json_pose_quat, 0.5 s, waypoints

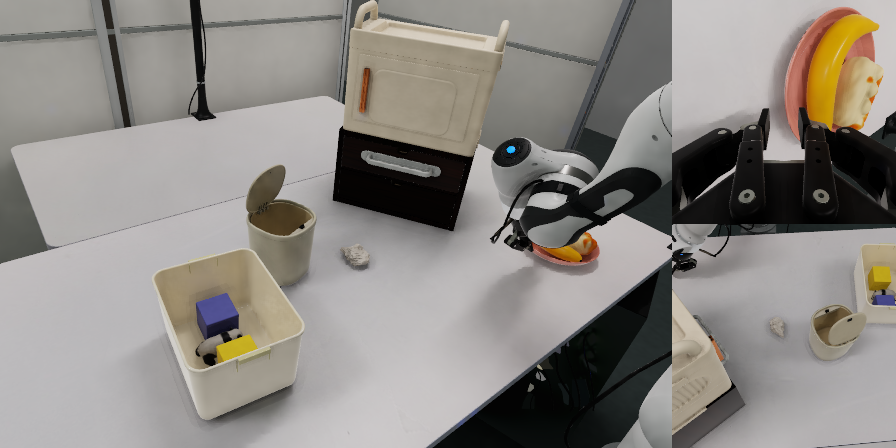R 445 -287 64, 0 -60 -80, -2 -80 60, 30. Camera -14 634 674, 67 -49 -56, -54 -84 9
{"arm": {"position": [0.445, -0.287, 0.064], "rotation": [0.315, 0.949, -0.008, 0.002], "gripper": 0.030}}

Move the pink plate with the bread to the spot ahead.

{"arm": {"position": [0.448, -0.319, 0.028], "rotation": [0.317, 0.948, -0.003, 0.002]}}
